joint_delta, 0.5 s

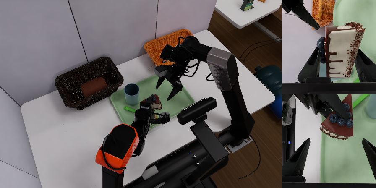R joints 26 125 -118 77 43 -58, 289 -70 140, -21 69 -69, 96 1 -29, 91. L joints -50 110 -30 -66 5 74, 293 -4 100, 65 -72 -25, -37 -1 -93, 50. Camera -119 271 970, 46 -25 -85, -48 -88 0

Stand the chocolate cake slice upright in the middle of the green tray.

R500500500500500500501 L503518475496474565460
